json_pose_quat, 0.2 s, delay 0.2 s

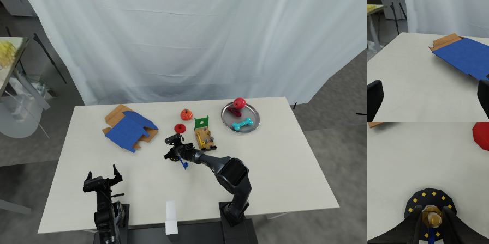R 317 -6 80, 46 23 -86, 45 -89 0, 20. L 170 334 170, 92 30 -25, 31 -95 -2, 100. Camera -149 -11 1054, 56 -4 -83, -3 -100 3
{"right": {"position": [0.317, -0.006, 0.080], "rotation": [0.063, -0.937, -0.223, -0.261], "gripper": 0.020}, "left": {"position": [0.170, 0.334, 0.170], "rotation": [0.104, -0.783, -0.117, -0.601], "gripper": 0.100}}

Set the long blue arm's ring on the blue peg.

{"right": {"position": [0.317, -0.003, 0.120], "rotation": [0.048, -0.947, -0.159, -0.274], "gripper": 0.016}, "left": {"position": [0.170, 0.334, 0.171], "rotation": [0.104, -0.783, -0.117, -0.602]}}
